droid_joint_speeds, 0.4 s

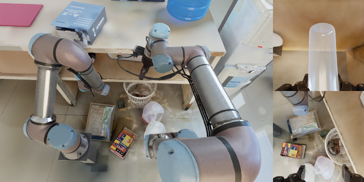R joints 97 -108 115 -102 -81 119, 355 -86 670, 6 16 -98, 94 -35 0, 73. L joints 72 -46 124 -242 -67 -6, 681 336 518, 96 10 -25, -10 99 0, 53. Camera -198 -49 1362, 53 0 -85, 3 -100 2

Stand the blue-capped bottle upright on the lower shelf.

[0.00, 0.00, 0.00, 0.00, 0.00, 0.00, 0.17, 0.00, 0.11, -0.02, -0.08, 0.00, 0.00, 0.84]
